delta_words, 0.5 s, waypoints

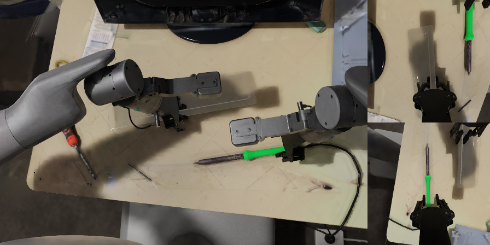R 44 793 125, -35 94 -6, -17 0 99, 34. L -164 821 207, 26 96 3, 13 0 -99, 19. Camera 844, -19 96 21, 98 19 0

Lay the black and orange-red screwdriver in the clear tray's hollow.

R down 1 near 1 tipaway 0 L left 1 down 5 near 2 tipleft 1 open 13
